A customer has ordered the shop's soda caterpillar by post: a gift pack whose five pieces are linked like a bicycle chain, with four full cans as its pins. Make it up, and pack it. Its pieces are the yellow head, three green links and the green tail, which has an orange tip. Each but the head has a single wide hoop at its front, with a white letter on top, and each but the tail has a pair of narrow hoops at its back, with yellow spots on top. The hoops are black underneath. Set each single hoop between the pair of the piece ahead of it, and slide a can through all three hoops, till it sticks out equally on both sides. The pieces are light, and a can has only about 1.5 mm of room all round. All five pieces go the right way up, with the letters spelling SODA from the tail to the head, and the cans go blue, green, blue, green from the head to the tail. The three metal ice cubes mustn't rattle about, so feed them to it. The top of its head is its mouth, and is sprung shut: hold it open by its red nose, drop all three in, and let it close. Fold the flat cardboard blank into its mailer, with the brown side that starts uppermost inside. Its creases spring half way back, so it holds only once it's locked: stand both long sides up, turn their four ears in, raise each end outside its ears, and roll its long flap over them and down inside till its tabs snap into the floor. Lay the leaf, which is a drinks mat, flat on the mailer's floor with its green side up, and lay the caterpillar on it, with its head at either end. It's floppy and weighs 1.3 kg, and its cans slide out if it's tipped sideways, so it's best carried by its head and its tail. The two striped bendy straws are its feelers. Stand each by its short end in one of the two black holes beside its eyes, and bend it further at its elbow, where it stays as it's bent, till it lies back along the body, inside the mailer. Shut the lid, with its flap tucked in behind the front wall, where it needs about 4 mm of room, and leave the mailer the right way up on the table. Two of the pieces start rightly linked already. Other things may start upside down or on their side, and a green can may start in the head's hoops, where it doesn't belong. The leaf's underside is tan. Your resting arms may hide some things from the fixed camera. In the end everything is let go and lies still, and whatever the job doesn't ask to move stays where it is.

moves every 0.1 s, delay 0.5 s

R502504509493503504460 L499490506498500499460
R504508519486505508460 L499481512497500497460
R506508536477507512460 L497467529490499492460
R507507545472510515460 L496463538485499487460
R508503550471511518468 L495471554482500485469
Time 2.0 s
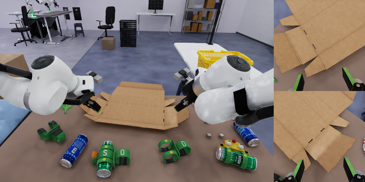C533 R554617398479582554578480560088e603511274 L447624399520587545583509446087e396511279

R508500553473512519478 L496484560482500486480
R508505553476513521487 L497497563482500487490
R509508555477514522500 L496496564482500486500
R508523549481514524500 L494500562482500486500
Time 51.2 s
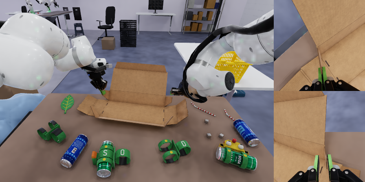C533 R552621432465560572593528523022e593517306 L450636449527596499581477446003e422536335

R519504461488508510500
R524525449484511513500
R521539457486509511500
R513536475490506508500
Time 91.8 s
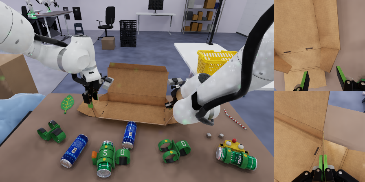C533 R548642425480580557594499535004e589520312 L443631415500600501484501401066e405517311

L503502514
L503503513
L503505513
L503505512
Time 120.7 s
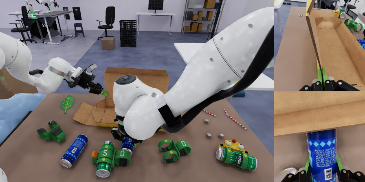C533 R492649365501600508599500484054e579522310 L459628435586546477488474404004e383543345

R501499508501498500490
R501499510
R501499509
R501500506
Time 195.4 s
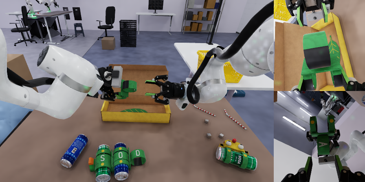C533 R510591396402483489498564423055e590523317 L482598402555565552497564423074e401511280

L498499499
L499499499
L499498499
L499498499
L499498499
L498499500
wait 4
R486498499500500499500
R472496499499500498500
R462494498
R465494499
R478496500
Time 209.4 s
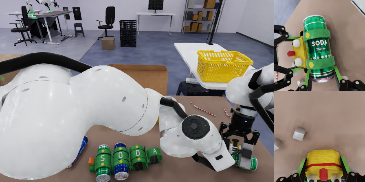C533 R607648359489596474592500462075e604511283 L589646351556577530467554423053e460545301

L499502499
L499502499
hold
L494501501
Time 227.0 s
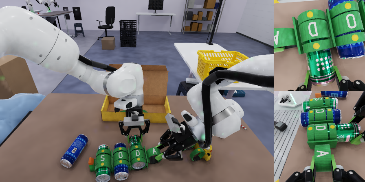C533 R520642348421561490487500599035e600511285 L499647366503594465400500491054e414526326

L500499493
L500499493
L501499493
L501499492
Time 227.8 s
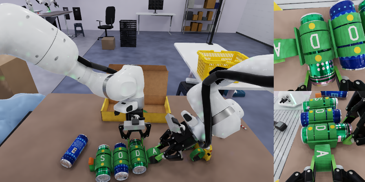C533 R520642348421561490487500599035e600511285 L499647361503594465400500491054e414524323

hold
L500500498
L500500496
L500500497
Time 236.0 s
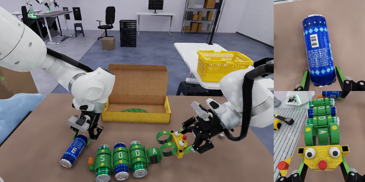C533 R541630351422561489486500599074e614512270 L437648368461589474409467523061e407516307

L540449511490492488490
L546458513488490485490
L557475516488489485490
L559482519490490487490
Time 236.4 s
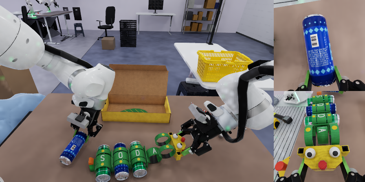C533 R541633351422562490487500599074e613511272 L438639368463589474408468523053e407515305

L564490517493491489490
L564494518496491490490e497523543
L562501519501492492490e502522536
L562506520503492494490
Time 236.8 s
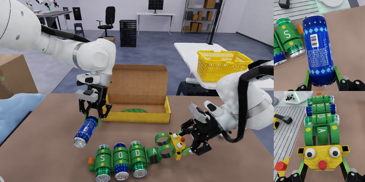C533 R541633351422562490487500599074e613511272 L454623373482590460402487514053e407516307

L559517519506492496490
L557525518508492497490
L547536516510493498490
L540542513510494498490
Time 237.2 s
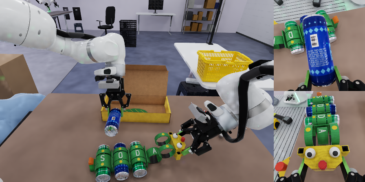C533 R541632350422562490487500599074e613511271 L480620380503588452400504501053e406524325

L523539505506497499490
L510532499
L500520498
L501514498
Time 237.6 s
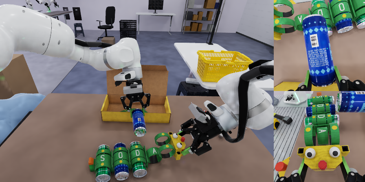C533 R541632351422562490487500599074e613511271 L507631388514592463401510490053e412534336

L501506497
hold
L500497502
L500498501
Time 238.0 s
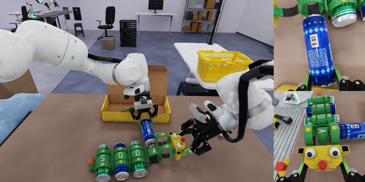C533 R541632351422562490487500599074e613511271 L513644389515593467401511488053e416538339

hold
hold
hold
R501502501
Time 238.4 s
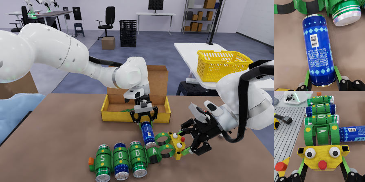C533 R541632351422562490487500599074e613511271 L513647388515593468401512488053e416539340

R503503502
R500508501
R496512500
R491519500
R490523501
R493516501
R493513501
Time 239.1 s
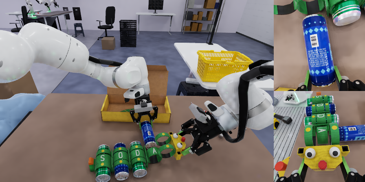C533 R542633351422562490487500599074e613511272 L513647388515594468401512488053e416539340

R492510501
R492514500
R493513501
R494508502
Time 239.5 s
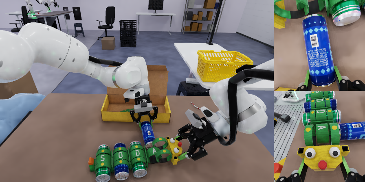C533 R538641350422562490487501599074e608511280 L513647388515594468401512488053e416539340

R494505500
R493504499
R492503500
R492504501
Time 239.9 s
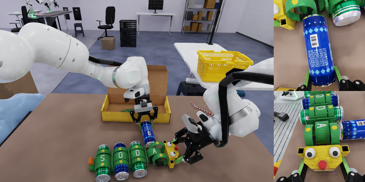C533 R536645350422562490487500599074e605511285 L513647388515594468401512488053e416539340

R494504501
R497502501
hold
hold
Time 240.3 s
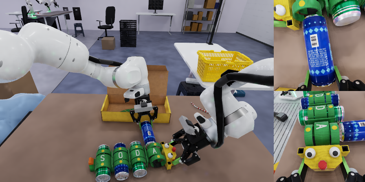C533 R534647350422562490487500599074e603511287 L513647388515593468401512488053e416539340

hold
L501499499
L502499498
L503498498
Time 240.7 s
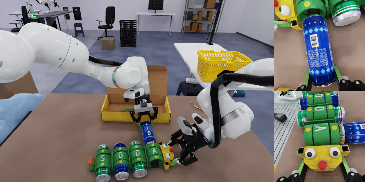C533 R532647350422562490487500599074e601512288 L513647388515593468401512488053e416539340

L503499497501501500490
L502499495
L502500493
L501500495
L502500495
L501500494
L501500493
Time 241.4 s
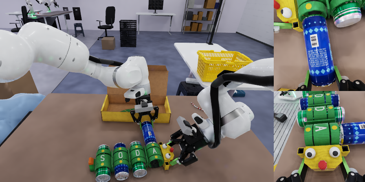C533 R532647350422562490487500599074e601512288 L514646387515594468401512488053e416539340

L501500494
L501500494
L501500494
L502500494
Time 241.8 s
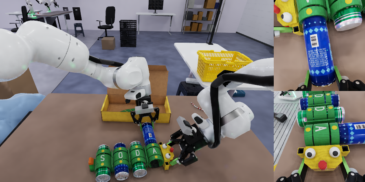C533 R532647350422562490487500599074e601512288 L514646385515594468401512489053e416537338

L502500494
L501500494
L501500494
L501500494
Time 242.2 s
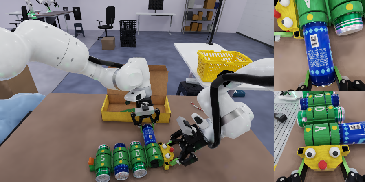C533 R532647350422562490487500599074e601512288 L514646382515594468401512489053e416536337

L502500494
L502500494
L501499494
L501500494
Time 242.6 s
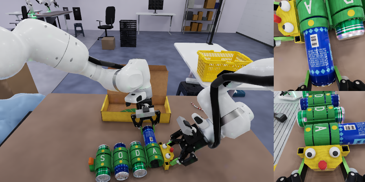C533 R532647350422562490487500599074e601512288 L515646380515594468401512489053e416535336

L501500494
L502500493
L502500494
L501500494
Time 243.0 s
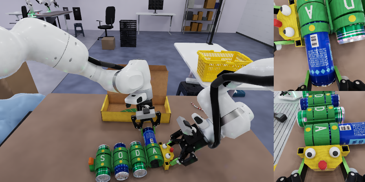C533 R532647350422562490487500599074e601512288 L515646377515594468401512489053e416534335

L501500494
L501499494
L502499494
L502500494
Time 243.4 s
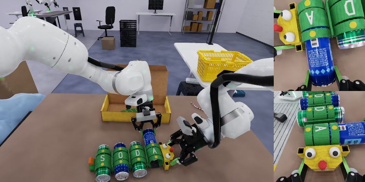C533 R532647350422562490487500599074e601512288 L515646375515594468401512489053e416533334

L502500494
L501500494
L501499494
L501500494
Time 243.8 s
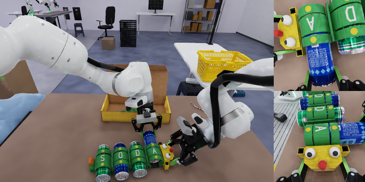C533 R532647350422562490487500599074e601512288 L516646372515594469401512489053e416532333

L502500493
L502500493
L502499494
L501499495
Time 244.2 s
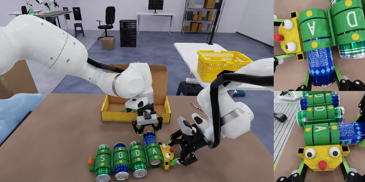C533 R532647350422562490487500599074e601512288 L516646370515594468401512489053e416531332

L501500494
L501500493
L501500496
L501499500
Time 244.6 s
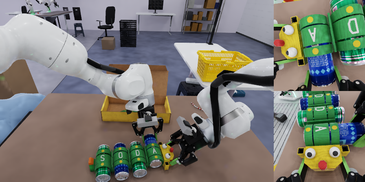C533 R532647350422562490487500599074e601512288 L516646367515594468401512489053e416530331

hold
hold
hold
hold
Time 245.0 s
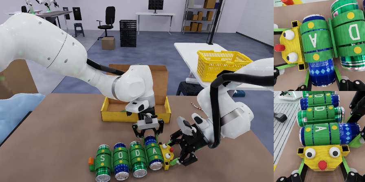C533 R532647350422562490487500599074e601512288 L516646364515594469401512489053e416530330

L501499501500500500514
L501499501500500500507
L501500500500500500507
hold
L499502499
L499502499
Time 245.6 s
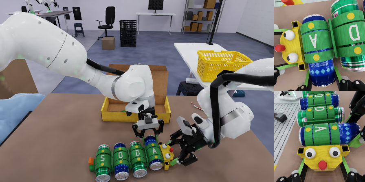C533 R532647350422561490487500599074e601512288 L516646365515594469401512489053e416529330

L498502508
L498502516
L497502522
L497503520
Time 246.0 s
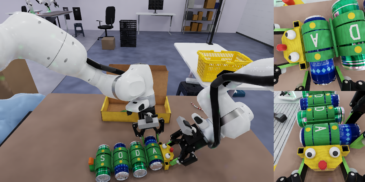C533 R532647350422562490487500599074e601512288 L517646365515594469401512489060e416530330

L498502511
L498501502500500501469
L498500496500500501469
L497500497500500500473
L498500498500500500484
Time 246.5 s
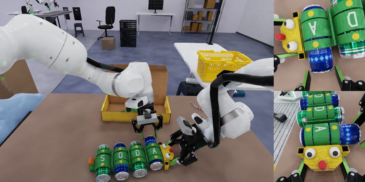C533 R532647350422562490487500599074e601512288 L516646372516594469402512488060e416531332

L499501495500500500494
L501502491
L501502492
L500502494
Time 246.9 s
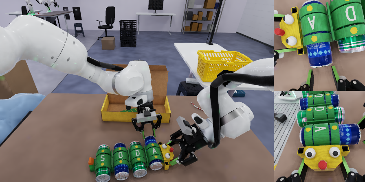C533 R532647350422562490487500599074e601512288 L515645373515594468401512488035e416532333

L500502494
L500502493
L500501492
L500501492
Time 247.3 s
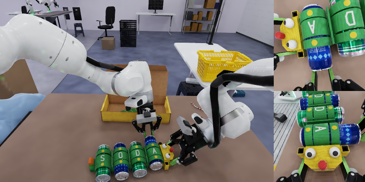C533 R532647350422562490487500599074e601512288 L515645370515594468401512488029e415531332

L500502492
L500502494
L500502497
hold
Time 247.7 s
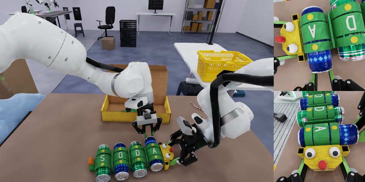C533 R532647350422562490487500599074e601512288 L516645369515594468401512488029e415530331

hold
hold
hold
hold
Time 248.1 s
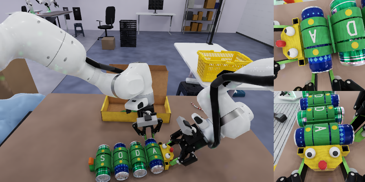C533 R532647350422562490487500599074e601512288 L516645367515594468401512488029e415530330

hold
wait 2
L500500498
L501500496
L501500496
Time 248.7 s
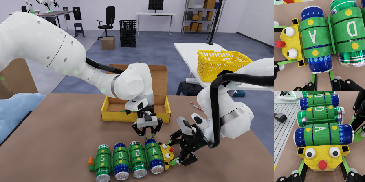C533 R532647350422562490487500599074e601512288 L516645366515594468401512488030e415530330

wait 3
R501501500500499499514
R501500500500499499514
R501500500500499499514
R499499500500500500507
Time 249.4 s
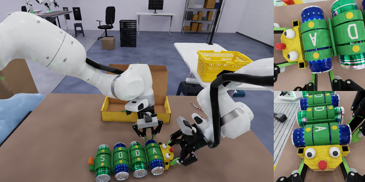C533 R532647350422562490487500599074e601512288 L516645365515594469401512488029e415529330

R499497500
R499498500
R505486500
R510474501
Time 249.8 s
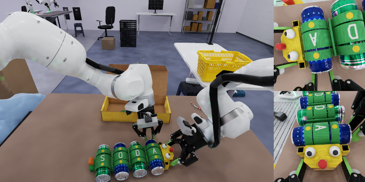C533 R532648350423563489486500599084e601512288 L516645365515594468401512488029e415529330

R527458505494506495500 L499490508
R540451508487512488500 L498480515
R550451512484517481500 L499461512499494506500
R553454514482520478500 L502451503497489511500
R557456516482524476500e497508454 L507451495498480520500
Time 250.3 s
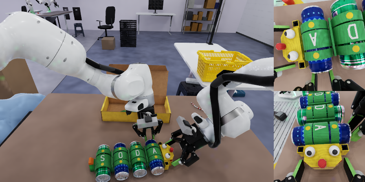C533 R533646350423563490486500599088e603512285 L516645365515594468401512488029e415529329

R561453518483526475500e489506464 L506458496498472526500
R561452516485528476500 L509467494501470527500
R557456515488527477500 L513467492503469526500
R552460515491527479500 L519475485508469525500
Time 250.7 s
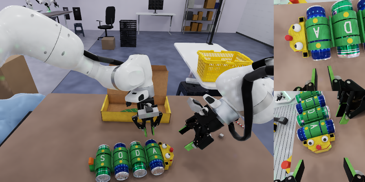C533 R548629355433573492506516599088e614512266 L516635369513594468402507482029e416528328

R552461515492527479500 L525482480511469524500
R553459515494528480500 L529497477515469521500
R553459516496529480500 L529503478518469519500
R545465513499525483500 L525514482521469516500
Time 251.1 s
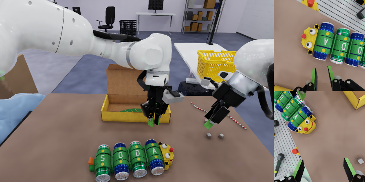C533 R571611363457590495549527583088e610514253 L519618366493595468421475444029e425529324

R537471510500520485500 L523521483523469514500
R520485504500511492500 L515527490520475510500
R507495500499503497500 L510527495516482507500
R501500497 L503515502508491503500
